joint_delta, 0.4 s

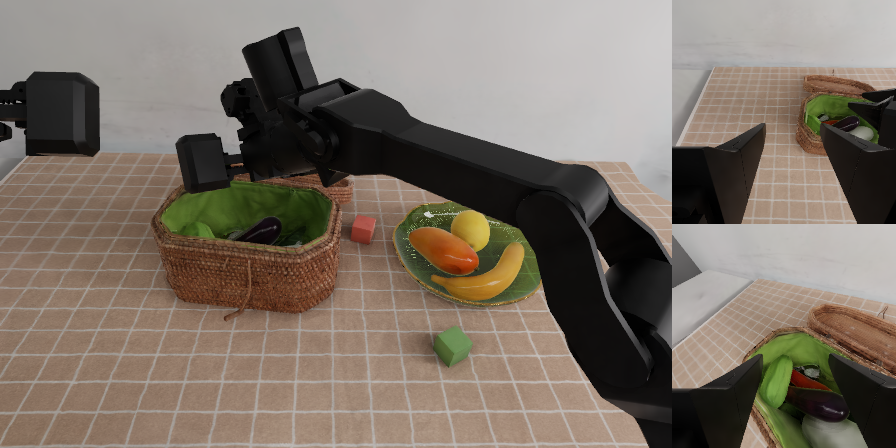R joints 43 135 128 -26 -3 14, 476 153 202, 58 61 -54, 59 -77 -23, 60. L joints 1 72 81 -48 0 1, 358 307 312, 78 2 -63, 1 -100 -1, 50. Camera -4 34 511, 76 -3 -65, -2 -100 3

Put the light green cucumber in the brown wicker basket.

done
